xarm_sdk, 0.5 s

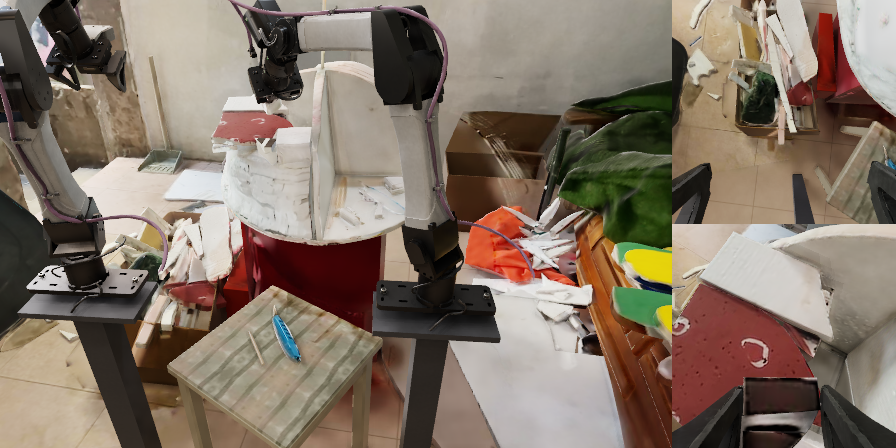R 384 32 856, 72 29 -63, 44 -89 10, 42. L 281 363 900, 48 3 -87, 2 -100 -2, 90. Camera -647 -187 1158, 85 6 -52, 7 -100 0
right.set_servo_cartesian([384.0, 31.7, 856.1, 170.9, -50.3, 33.5])
right.set_gripper_position(399)
left.set_servo_cartesian([281.3, 363.1, 900.4, -178.7, -28.9, 0.6])
left.set_gripper_position(850)

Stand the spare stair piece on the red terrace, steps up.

right.set_servo_cartesian([402.5, 81.9, 843.3, 170.1, -50.9, 35.7])
right.set_gripper_position(0)
left.set_servo_cartesian([281.2, 363.0, 900.4, -178.7, -28.9, 0.6])
